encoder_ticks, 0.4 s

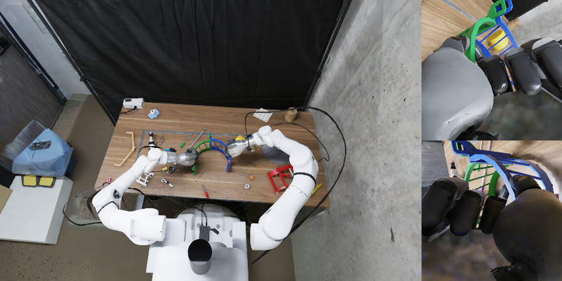R joints 46 -40 -140 -76 -85 3 -59, 559 -93 142, 66 41 -62, 48 -87 -7, 6, tips -65 -155 226, -65 -167 226, -31 -138 134, -12 -143 127, 7 -146 125. L joints 28 63 50 -102 131 -7 46, 540 115 128, 90 -26 -34, -26 -96 4, 7, tips -47 162 216, -48 177 217, -18 147 127, 0 153 117, 17 159 112. Camera -125 -11 1378, 51 2 -86, 5 -100 1
2575,1596,457,1183,1083,2085,1375,6,-65,-155,226,-65,-167,226,-31,-138,134,-12,-143,127,7,-146,125,2363,2762,2617,887,3534,1966,2574,7,-47,162,216,-48,177,217,-18,147,127,0,153,117,17,159,112

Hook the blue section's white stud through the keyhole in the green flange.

2556,1602,458,1196,1081,2074,1375,0,-65,-155,226,-65,-167,226,-31,-138,134,-12,-143,127,7,-146,125,2363,2762,2617,887,3534,1966,2574,0,-47,161,216,-47,176,217,-18,147,127,0,153,117,17,159,112
